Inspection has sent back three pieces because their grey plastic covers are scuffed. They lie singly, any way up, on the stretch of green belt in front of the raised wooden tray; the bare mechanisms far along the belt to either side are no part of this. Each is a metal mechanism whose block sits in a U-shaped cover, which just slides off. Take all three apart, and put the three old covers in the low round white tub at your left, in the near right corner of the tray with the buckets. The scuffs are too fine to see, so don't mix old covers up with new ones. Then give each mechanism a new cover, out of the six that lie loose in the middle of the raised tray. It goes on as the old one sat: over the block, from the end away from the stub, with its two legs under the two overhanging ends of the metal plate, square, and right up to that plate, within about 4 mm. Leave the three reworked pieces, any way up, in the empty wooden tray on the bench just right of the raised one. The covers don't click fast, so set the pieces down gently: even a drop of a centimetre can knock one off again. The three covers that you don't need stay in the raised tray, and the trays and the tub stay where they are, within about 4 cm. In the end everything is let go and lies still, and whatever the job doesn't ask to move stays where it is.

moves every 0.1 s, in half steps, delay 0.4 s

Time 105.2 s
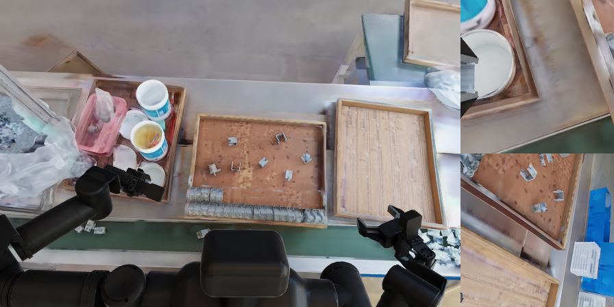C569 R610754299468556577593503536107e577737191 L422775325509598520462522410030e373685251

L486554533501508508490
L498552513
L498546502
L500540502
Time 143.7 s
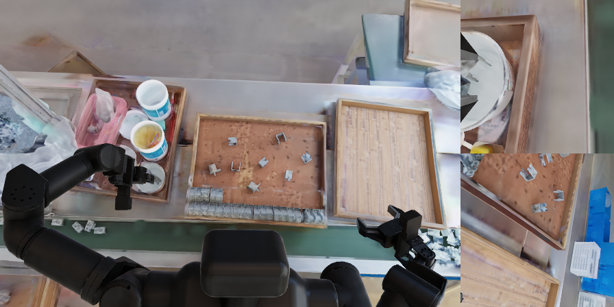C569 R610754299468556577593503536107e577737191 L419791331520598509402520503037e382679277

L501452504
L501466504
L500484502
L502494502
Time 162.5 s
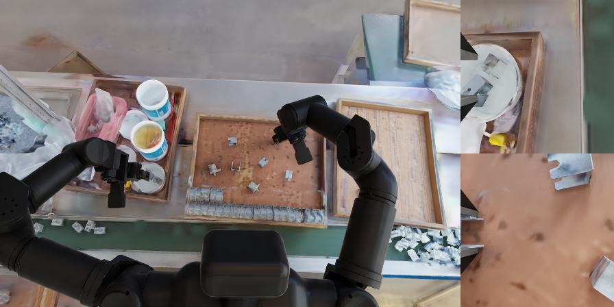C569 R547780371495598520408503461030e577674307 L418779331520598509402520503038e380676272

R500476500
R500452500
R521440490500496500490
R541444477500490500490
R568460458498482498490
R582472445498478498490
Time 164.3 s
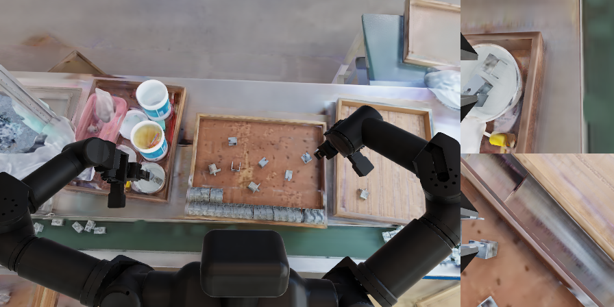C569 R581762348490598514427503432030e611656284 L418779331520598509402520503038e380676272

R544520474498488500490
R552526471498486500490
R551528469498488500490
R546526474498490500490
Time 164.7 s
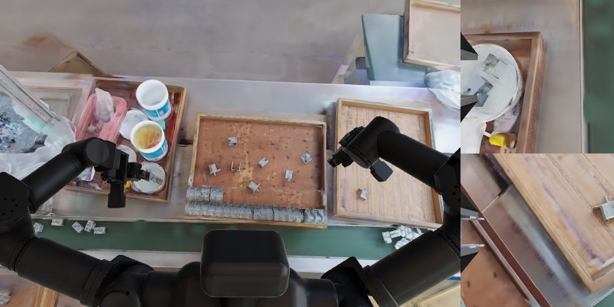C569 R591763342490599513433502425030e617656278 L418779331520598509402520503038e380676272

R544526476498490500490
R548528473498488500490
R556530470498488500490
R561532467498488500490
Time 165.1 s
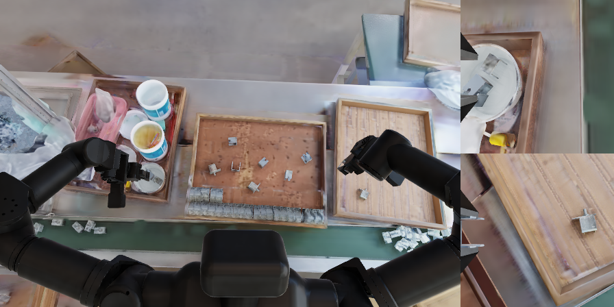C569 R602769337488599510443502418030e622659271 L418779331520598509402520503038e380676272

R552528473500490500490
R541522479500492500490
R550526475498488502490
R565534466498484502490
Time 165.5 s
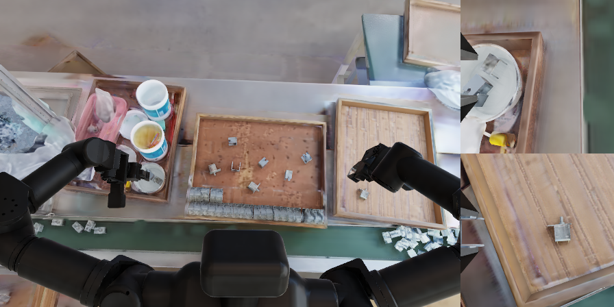C569 R612774332487599508451501413030e625661267 L418779331520598509402520503038e380676272

R559534467498488500490
R542526474498492500490
R550528473500488500490
R567538464498484500490
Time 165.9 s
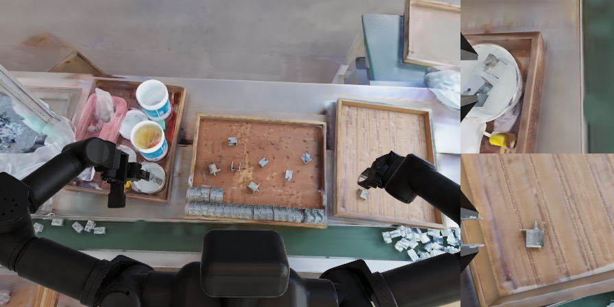C569 R624780326485599507461500408030e628665262 L418779331520598509402520503038e380676272

R581552453498482500490
R589558452498480500490
R561562465498490498490
R531564482498496498490
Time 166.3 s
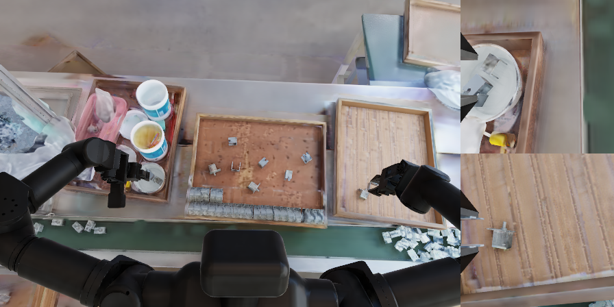C569 R633785322484599505471500404030e630670260 L418779331520598509402520503038e380676272

R506554491
R506546491
R501526494
R500508498
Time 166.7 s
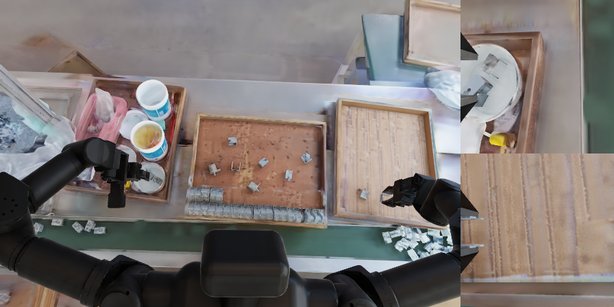C569 R644796317483598504480500402030e629677263 L418779331520598509402520503038e380676272

hold
hold
hold
R500500502502502500517
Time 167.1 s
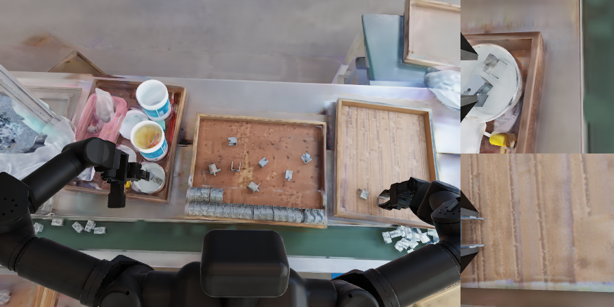C569 R645802315483599502481499402030e627682267 L418779331520598509402520503038e380676272

R500500502502502500517
R500500500500500500515
R502500498500500500505
hold
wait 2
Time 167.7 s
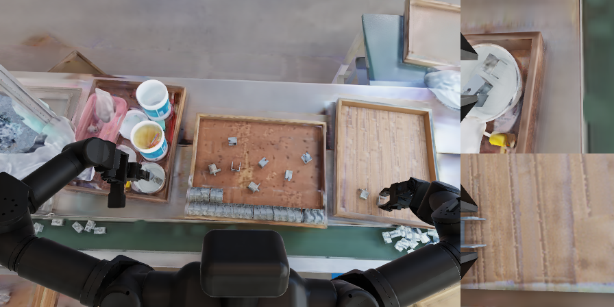C569 R645802316483599503480500402046e627682267 L418779331520598509402520503038e380676272

hold
R500476500
R500454500
R497448509500512498500
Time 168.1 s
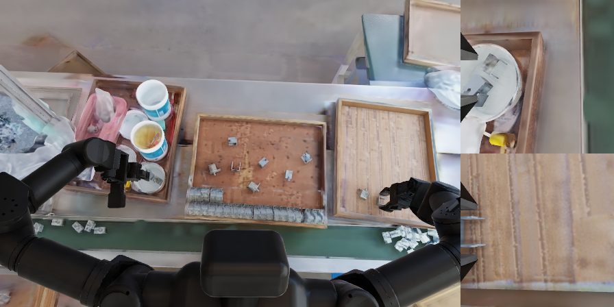C569 R645801315483599503480499402047e628680265 L418779331520598509402520503038e380676272

R494454513498522498500
R487472517498528500500
R489490516496532499500
R488498512496532499500
R489498516495530497500
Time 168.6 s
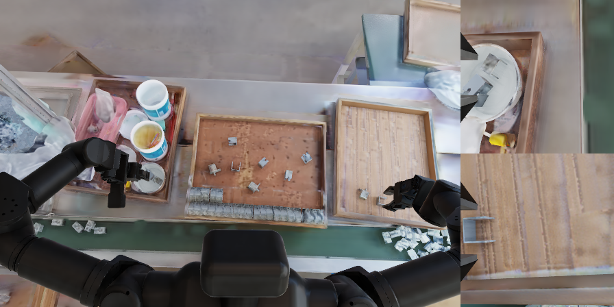C569 R645793316485599502472498404047e629676262 L418779331520598509402520503038e380676272

R488500514493536497500
R485500519495538497500
R488502514495534497500
R490500512496528499500
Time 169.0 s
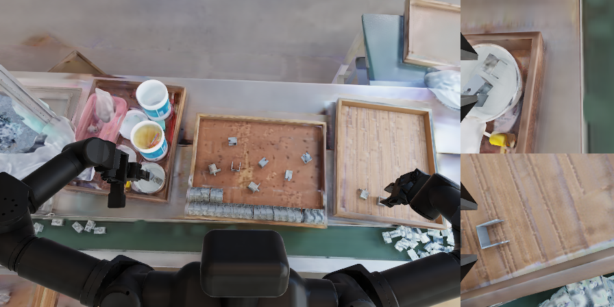C569 R643792318487599502449495414047e629673263 L418779331520598509402520503038e380676272

R490500512495532497500
R490502514495540497500
R489500516495538497500
R493500516495534497500
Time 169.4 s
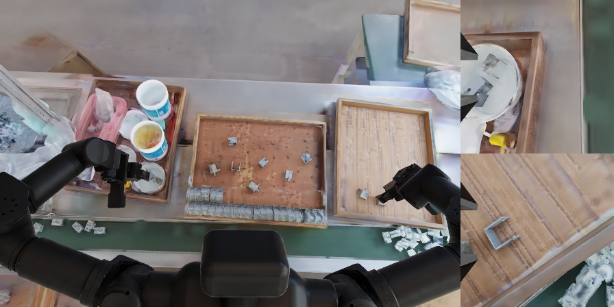C569 R641792321489599502428493430047e626673268 L418779331520598509402520503038e380676272

R491500516497532496500
R492502512497532496500
R490502512497536496500
R491502516497540496500
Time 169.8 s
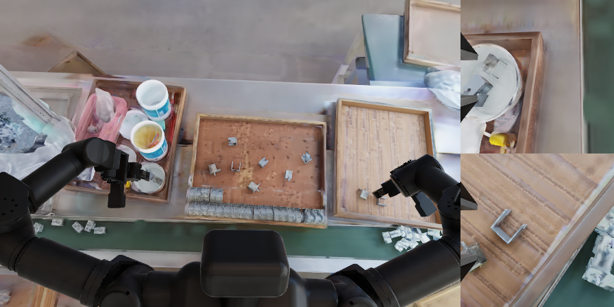C569 R639792323492600501411493454047e624674272 L418779331520598509402520503038e380676272

R491500516497536496500
R494500513497530496500
R492502512497534496500
R490502514497538496500
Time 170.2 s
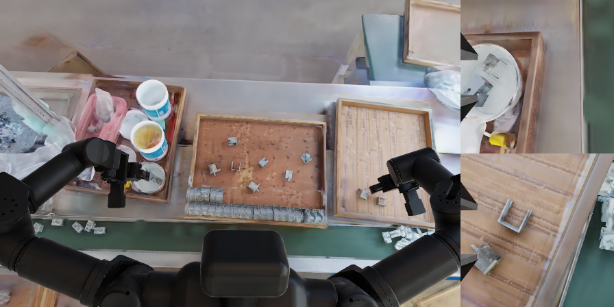C569 R637792326494600501402495481047e622676276 L418779331520598509402520503038e380676272

R490502514497538496500
R492502514499536496500
R492502512499534496500
R492500510499532496500
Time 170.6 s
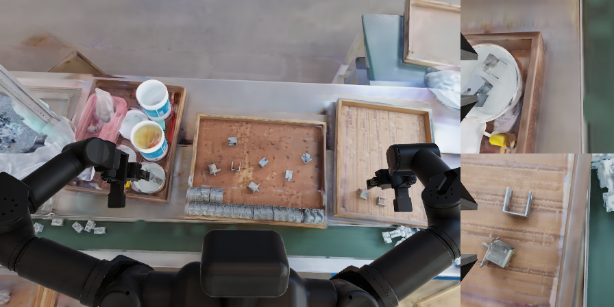C569 R635792328497600500400497507047e619678279 L418779331520598509402520503038e380676272

R494502509500528498500
R495502509500524498500
R499502504500514498500
hold
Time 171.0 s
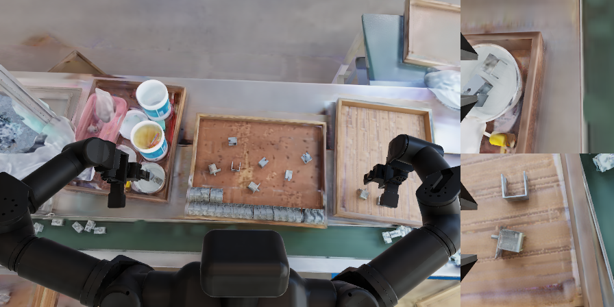C569 R633792331500600500406500535047e618680281 L418779331520598509402520503038e380676272

hold
hold
hold
R501524492498502502478
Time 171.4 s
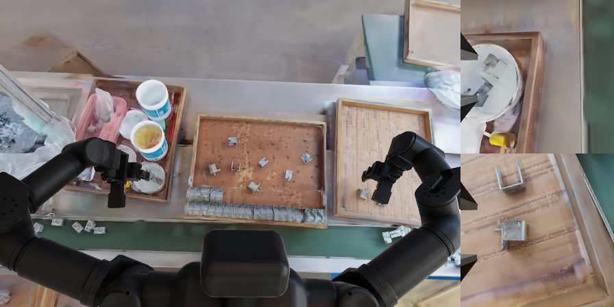C569 R633792332501600500410501543047e618682281 L418779331520598509402520503038e380676272

R499548482495504505478
R497552482494502503486
R498546486
R499526492
R499510496
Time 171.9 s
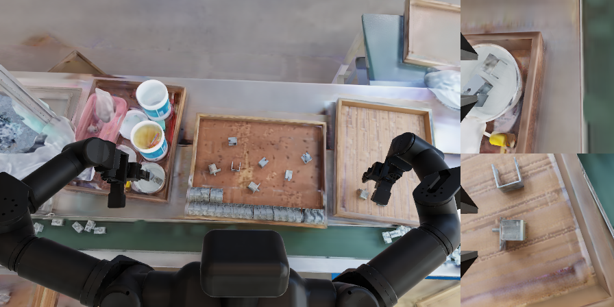C569 R632798330499600498410500544027e617685282 L418779331520598509402520503038e380676272

hold
hold
hold
hold
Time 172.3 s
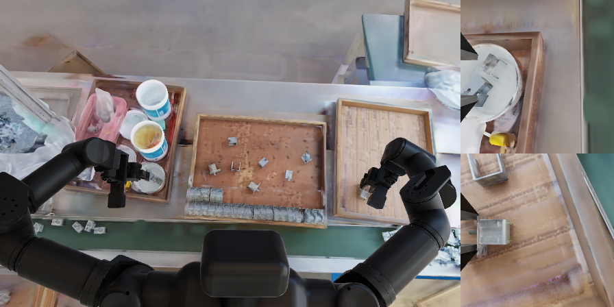C569 R632803329499600497410500545026e615688283 L418779331520598509402520503038e380676272

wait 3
R500500498500500500475
R500500500500500500475
R502500500500500500486
R502500500500500500495
R500500498500500500495
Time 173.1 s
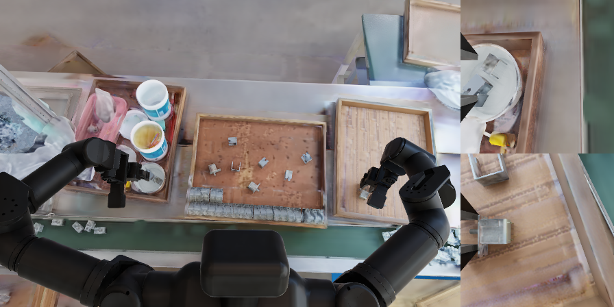C569 R632803329499600497410500544010e615688283 L418779331520598509402520503038e380676272

R500500500500500500495
R502474502
R500452502
R506448501502510500495
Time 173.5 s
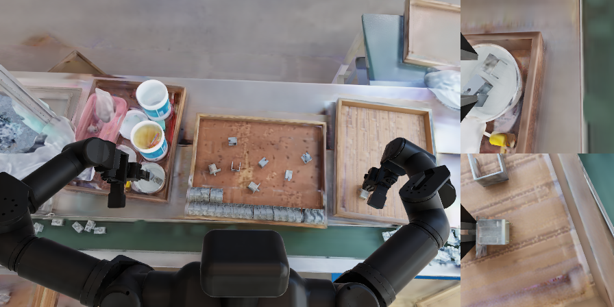C569 R632803329499600497410500544006e616687283 L418779331520598509402520503038e380676272

R511454496502520502495
R519474491502528502495
R522490488502532502495
R522498486502530500495
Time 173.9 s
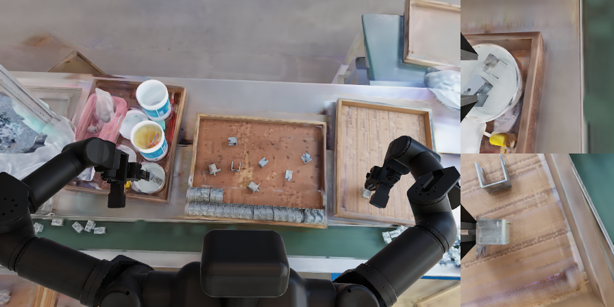C569 R633796328499600497412501547006e618684280 L418779331520598509402520503038e380676272

R522500486502528500495
R520498486500532502495
R525498483500538502495
R527500483502536500495
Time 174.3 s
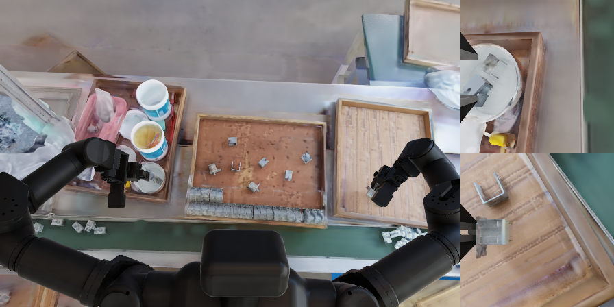C569 R637793326499600498424500565006e623682274 L418779331520598509402520503038e380676272

R525500481500532500495
R520498486500530502495
R520498488502528502495
R524500484500534502495
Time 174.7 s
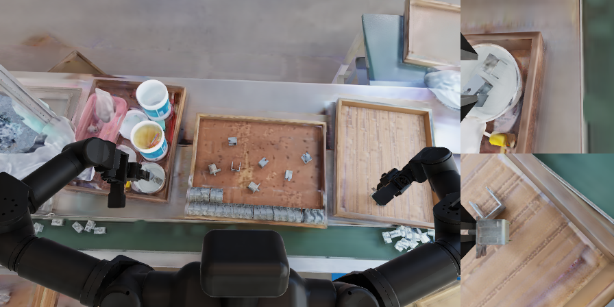C569 R643793322498600499443500582006e626682268 L418779331520598509402520503038e380676272

R525498483500538502495
R525498483500534500495
R522498486500532502495
R518498489502530502495
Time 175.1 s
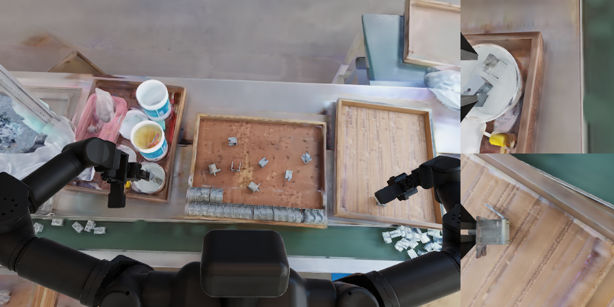C569 R647792320497600500463499593006e629682263 L418779331520598509402520503038e380676272

R520498486500530500495
R522498484500534502495
R524498488500538502495
R525498483500536502495
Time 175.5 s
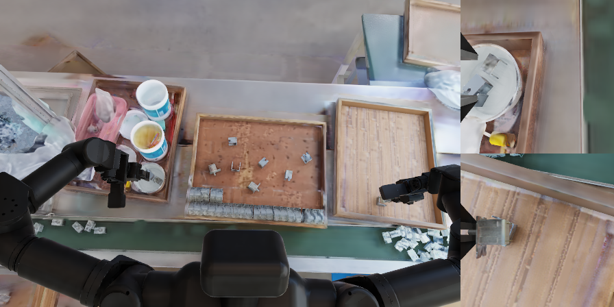C569 R653792316497600501490499599006e631683257 L418779331520598509402520503038e380676272

R520498486500530502495
R520498486500530502495
R520498488500530502495
R518514489498528502495
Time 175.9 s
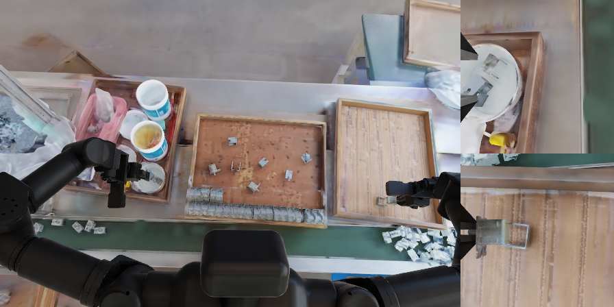C569 R658792312496600502516499599006e632683253 L418779331520598509402520503038e380676272

R517528491498524502495
R511536492498512500495
R506540491
R501524494
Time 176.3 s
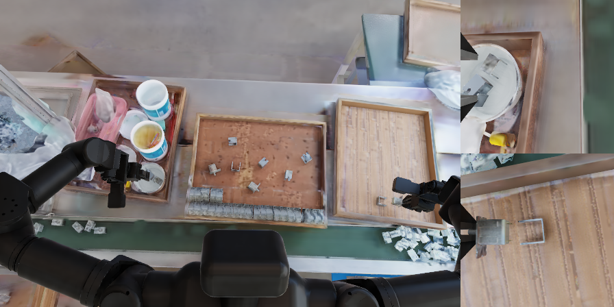C569 R662794311495600503536499593006e632684253 L418779331520598509402520503038e380676272

R501510496
R502502500
hold
hold
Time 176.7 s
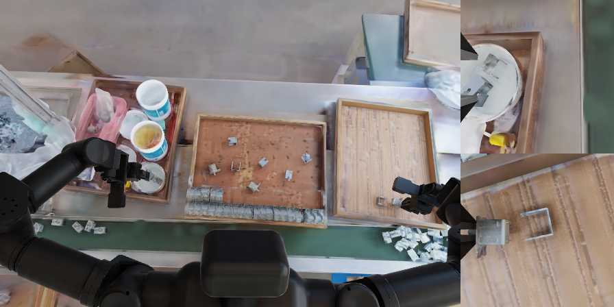C569 R663799310495600502539500592006e631686256 L418779331520598509402520503038e380676272

hold
R489512506502500502495
R481522509
R479516506502498500495
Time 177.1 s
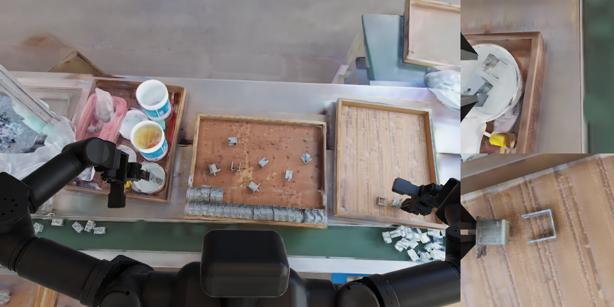C569 R663800310495600502540500592006e630687257 L418779331520598509402520503038e380676272

R482506501
R486500502500494500495
R491500504500488500495
R495500505500486500495
R497500507500486500495
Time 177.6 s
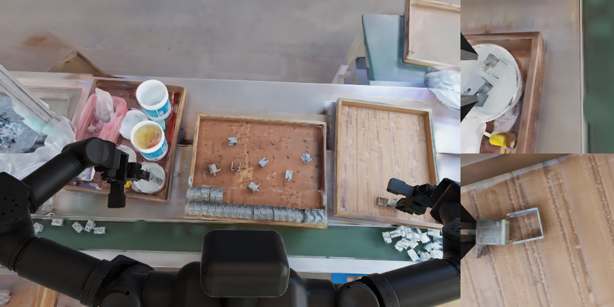C569 R659802311495600504538499592006e630687258 L418779331520598509402520503038e380676272

R497500507500484498495
R495500507500482498495
R485500509500486500495
R479500510500490500495
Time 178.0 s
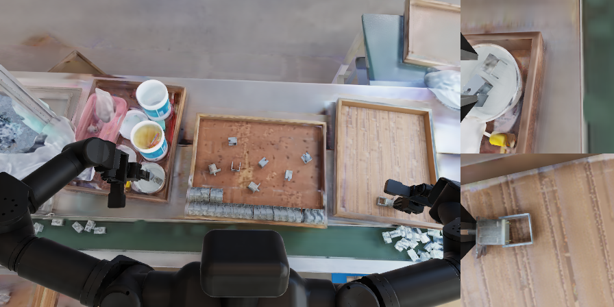C569 R658802312494600503529498596006e630687259 L418779331520598509402520503038e380676272

R475500508
R475498508
R484498503
R496498501
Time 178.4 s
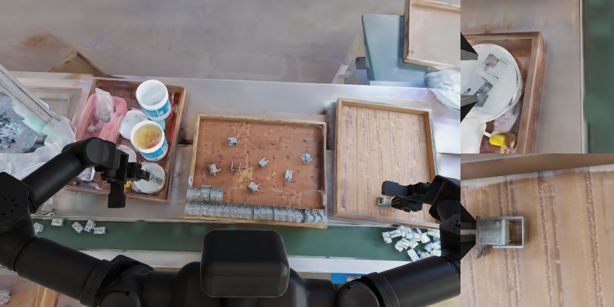C569 R655803314494600503520499598006e630687260 L418779331520598509402520503038e380676272

hold
hold
R502500500500500500540
R502500500500500500540
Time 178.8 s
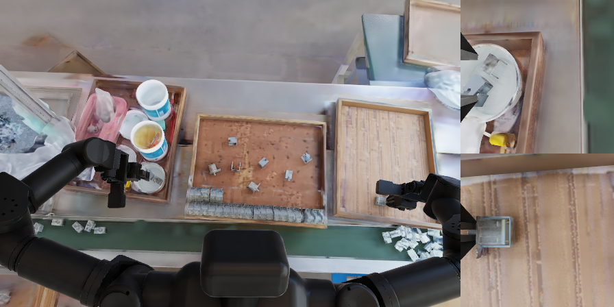C569 R652802314494600503519499598006e630686259 L418779331520598509402520503038e380676272

R502500500500500500531
R500500500500500500511
hold
hold
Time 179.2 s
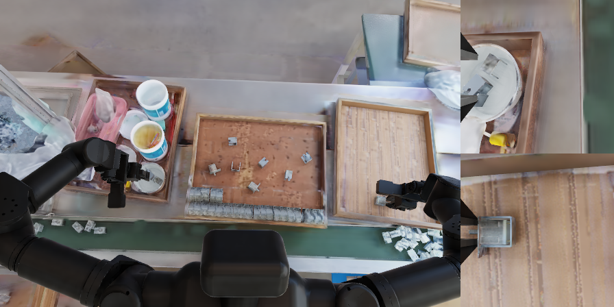C569 R652802314494600503519498598034e630686259 L418779331520598509402520503038e380676272

hold
hold
R504478499
R506456499
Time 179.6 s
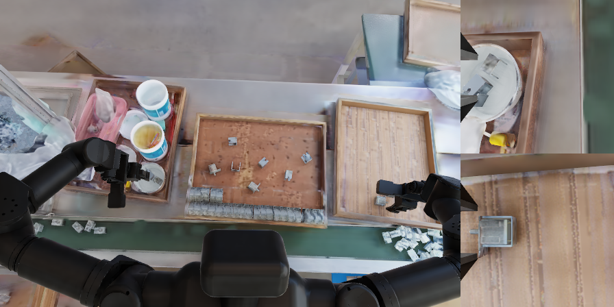C569 R652802314494600503519498598045e630685258 L418779331520598509402520503038e380676272

R489440506501500506500
R467434510504500511500
R438440519507500519500
R417448523508500523500
R429462521505498519500
R448472513505498515500
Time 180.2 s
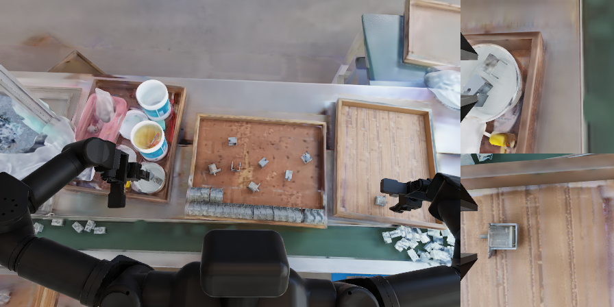C569 R648791314489599502519500598045e632682251 L418779331520598509402520503038e380676272

R451474511504500513500
R443470512503500516500
R443470512503498518500
R447472511505498515500
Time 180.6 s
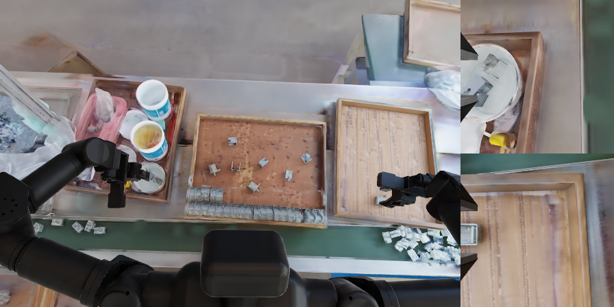C569 R635784317476597506519499598045e634681245 L418779331520598509402520503038e380676272

R451474509504500513500
R451472511504500513500
R447470511503500516500
R439468513503498518500
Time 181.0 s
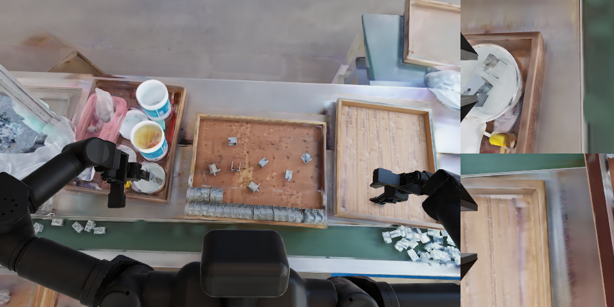C569 R625779318466594507518499598045e634681243 L418779331520598509402520503038e380676272

R447472511504498513500
R459478507504500511500
R451474509503500516500
R437466513505498517500
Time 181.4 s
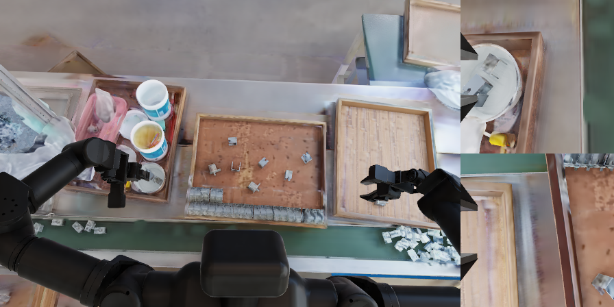C569 R613774320456589509518499598045e634681241 L418779331520598509402520503038e380676272

R445470512504498513500
R459478509504500511500
R453476510504500513500
R441468510505498517500
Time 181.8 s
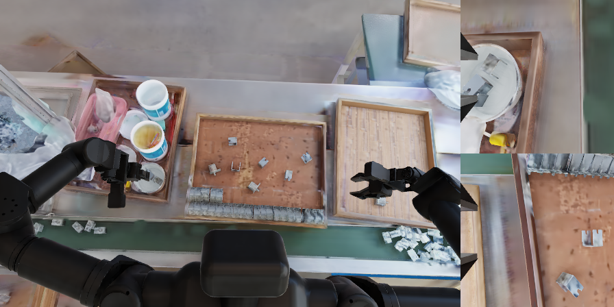C569 R601768322445583511518499598045e634681241 L418779331520598509402520503038e380676272

R449472509504498513500
R463480509502498510500
R451488513502500514500
R434494518505500517500
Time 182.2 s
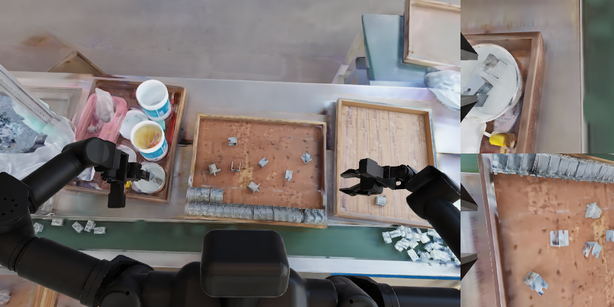C569 R591763323437577513518498598045e634681241 L418779331520598509402520503038e380676272

R441506509503498516500
R452510506502496512500
R449518511502498514500
R436520515503500518500
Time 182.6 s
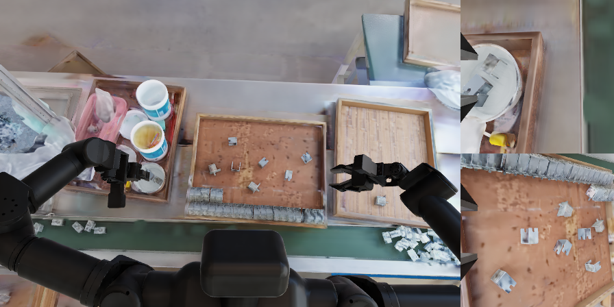C569 R580761327429569515518497598045e634680246 L418779331520598509402520503038e380676272

R425528513502498520500
R418530517502498522500
R437526511501498516500
R458520505500498510500
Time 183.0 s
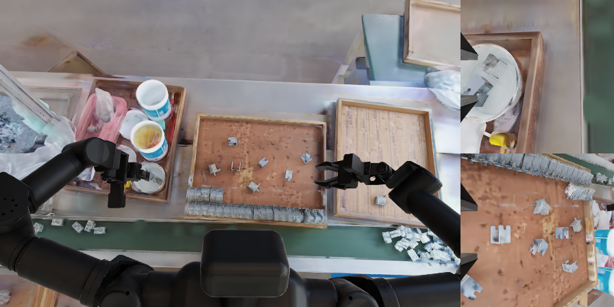C569 R569763330423561517518496598045e632681254 L418779331520598509402520503038e380676272

R481508505
R494502501
hold
hold
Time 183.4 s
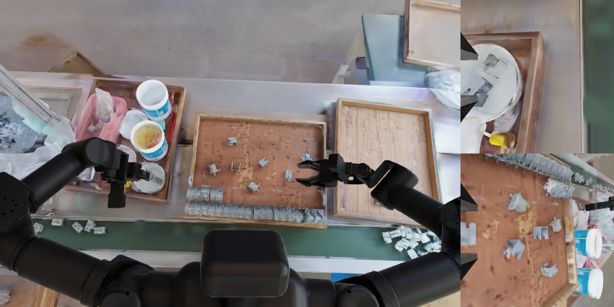C569 R556767332415550517518497598045e628684265 L418779331520598509402520503038e380676272

R481510507504500501505
R462520513507500503505
R467536506
R484546503
R496546501
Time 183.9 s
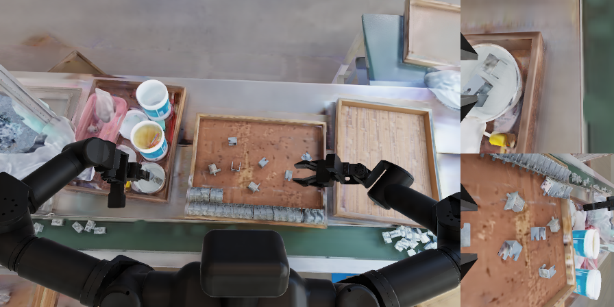C569 R553769334415549518518495598047e626686268 L418779331520598509402520503038e380676272

R498540500
R500522502
R500508500
hold
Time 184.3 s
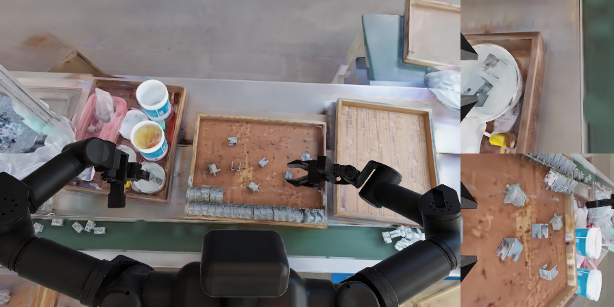C569 R550776334414549518517494598049e623690272 L418779331520598509402520503038e380676272

hold
hold
R498498502500500502460
R498498500500500502460
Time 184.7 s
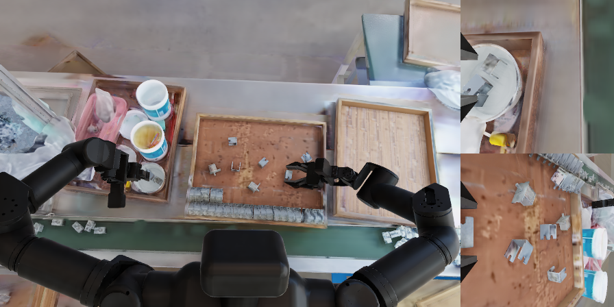C569 R550779334415549518517495598049e621692274 L418779331520598509402520503038e380676272

R500500498500500500464
R500502498500500500470
R500500500500500500470
R502500500500500500470
R502476500
